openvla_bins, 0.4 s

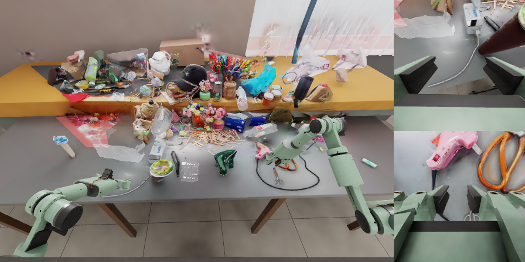R 392 165 881, -11 55 83, 98 18 2, 33. L -327 207 735, 14 11 98, 97 16 -16, 75. Base. Head 0 45. Camera 787, 0 -71 -70

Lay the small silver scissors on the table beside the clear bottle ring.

146 153 118 95 124 91 116 128 128 128 128 128 128 255 128 128 128 128 128
